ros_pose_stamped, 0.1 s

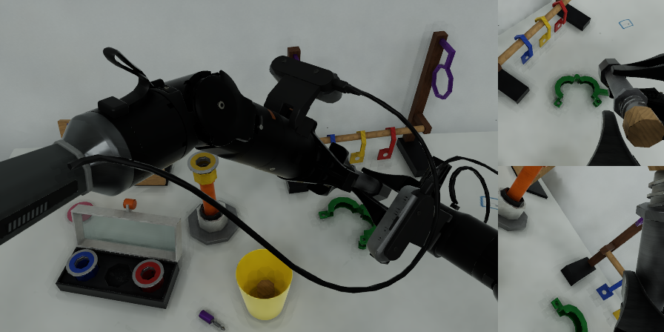R 387 -113 153, 81 56 -15, 49 -52 70, 22. L 359 -53 218, 37 -61 -70, -75 -64 17, 41. Camera 10 33 579, 70 2 -71, -1 -100 -4
right_pose: {position: {x: 0.3871, y: -0.1128, z: 0.1527}, orientation: {x: 0.581, y: 0.487, z: 0.650, w: 0.059}}
right_gripper: {position: 0.0217}
left_pose: {position: {x: 0.3591, y: -0.0527, z: 0.2181}, orientation: {x: 0.849, y: -0.358, z: 0.313, w: 0.229}}
left_gripper: {position: 0.0410}

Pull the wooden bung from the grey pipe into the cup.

right_pose: {position: {x: 0.3869, y: -0.1129, z: 0.1525}, orientation: {x: 0.581, y: 0.487, z: 0.650, w: 0.059}}
right_gripper: {position: 0.0000}
left_pose: {position: {x: 0.3584, y: -0.0537, z: 0.2173}, orientation: {x: 0.849, y: -0.360, z: 0.309, w: 0.232}}
left_gripper: {position: 0.0334}
